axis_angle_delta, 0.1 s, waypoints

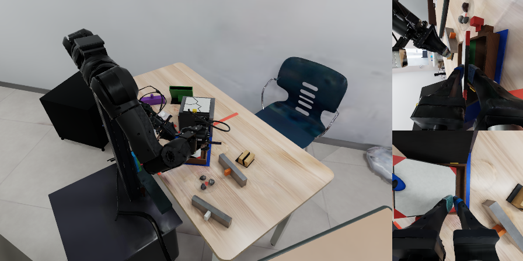R 286 -132 78, 34 45 -82, 78 -63 -2, 0. L 228 -53 73, 36 -85 -39, -33 28 -90, 6. Camera -124 -718 825, 41 61 -68, 83 -56 0

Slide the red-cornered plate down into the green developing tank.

right position: -4.0 -3.9 4.2; rotation: -0.08 -0.88 -0.46 2.2
left position: -2.1 2.1 6.1; rotation: -0.86 -0.14 0.49 1.1; gripper: 0.0
